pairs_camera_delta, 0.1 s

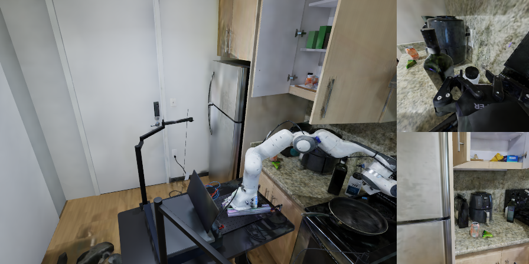R 1096 284 1350, 26 -5 96, 96 12 -25, 70. Camera 1013, 0 -91 -41

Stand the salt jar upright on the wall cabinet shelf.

position x=+0 y=+6 z=+6 rotation rx=+0.9 ry=+4.4 rz=+1.5 grip=-1
